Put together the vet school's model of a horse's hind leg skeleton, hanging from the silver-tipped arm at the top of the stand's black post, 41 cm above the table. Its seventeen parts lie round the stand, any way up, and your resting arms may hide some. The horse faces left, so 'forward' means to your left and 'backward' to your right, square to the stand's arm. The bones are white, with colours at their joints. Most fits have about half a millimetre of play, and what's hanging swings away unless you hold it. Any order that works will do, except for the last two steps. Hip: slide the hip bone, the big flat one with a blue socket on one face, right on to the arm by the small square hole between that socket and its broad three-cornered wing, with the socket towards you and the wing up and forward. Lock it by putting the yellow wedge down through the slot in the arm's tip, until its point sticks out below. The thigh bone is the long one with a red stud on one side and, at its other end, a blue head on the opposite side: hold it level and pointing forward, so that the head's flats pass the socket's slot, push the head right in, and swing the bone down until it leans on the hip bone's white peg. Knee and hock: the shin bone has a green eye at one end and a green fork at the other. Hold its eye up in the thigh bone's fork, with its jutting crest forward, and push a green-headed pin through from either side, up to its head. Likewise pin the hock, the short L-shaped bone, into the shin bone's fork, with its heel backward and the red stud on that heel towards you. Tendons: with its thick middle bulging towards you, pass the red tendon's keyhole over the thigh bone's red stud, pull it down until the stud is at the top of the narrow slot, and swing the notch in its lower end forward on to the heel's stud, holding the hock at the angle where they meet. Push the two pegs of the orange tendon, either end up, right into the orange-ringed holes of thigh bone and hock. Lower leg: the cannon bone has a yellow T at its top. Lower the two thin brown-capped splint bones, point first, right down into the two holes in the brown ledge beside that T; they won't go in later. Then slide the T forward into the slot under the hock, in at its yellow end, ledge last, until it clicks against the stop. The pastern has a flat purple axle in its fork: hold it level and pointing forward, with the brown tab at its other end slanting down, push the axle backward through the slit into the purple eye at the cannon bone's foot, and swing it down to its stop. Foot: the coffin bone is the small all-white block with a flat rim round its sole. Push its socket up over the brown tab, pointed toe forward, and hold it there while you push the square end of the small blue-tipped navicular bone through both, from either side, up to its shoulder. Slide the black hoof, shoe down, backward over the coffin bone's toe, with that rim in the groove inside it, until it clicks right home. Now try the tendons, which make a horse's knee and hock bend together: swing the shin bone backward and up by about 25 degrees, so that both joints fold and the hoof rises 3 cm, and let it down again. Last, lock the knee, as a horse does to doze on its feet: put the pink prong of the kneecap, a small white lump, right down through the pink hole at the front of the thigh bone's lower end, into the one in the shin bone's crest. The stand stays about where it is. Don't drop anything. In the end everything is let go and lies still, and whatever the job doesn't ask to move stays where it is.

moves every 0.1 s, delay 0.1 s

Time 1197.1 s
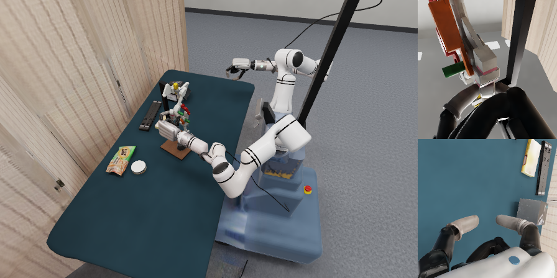C550 R531704541446582482416447511024e644672507 L456685448511459590401496510017e513661346

L501501499498496508500
L500501500494499503500
L500502502492504496500
L499502500497501493500
